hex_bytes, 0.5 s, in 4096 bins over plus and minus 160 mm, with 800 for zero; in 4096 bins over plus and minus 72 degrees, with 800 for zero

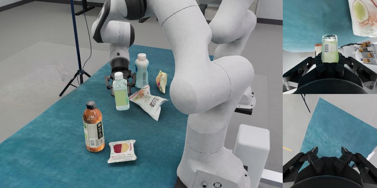R 41 428 1483, 0 100 0, 100 0 7, 85. L -83 583 976, 8 43 -90, 100 -9 4, 52. Camera 689, 0 52 86, 100 0 0

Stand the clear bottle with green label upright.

80080080080080080000093D7E684A7D17FF778DA9
